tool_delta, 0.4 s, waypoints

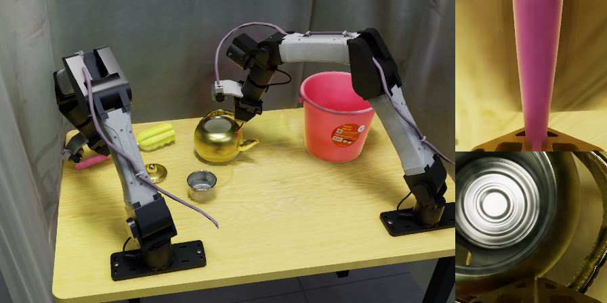R 26 762 1134, -37 92 12, -5 -15 99, 0. L -311 828 1075, 37 91 20, -49 1 87, 1. Camera 852, 0 61 79, 100 0 0

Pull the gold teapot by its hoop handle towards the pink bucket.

R520453484522512455500 L500500500500500500499
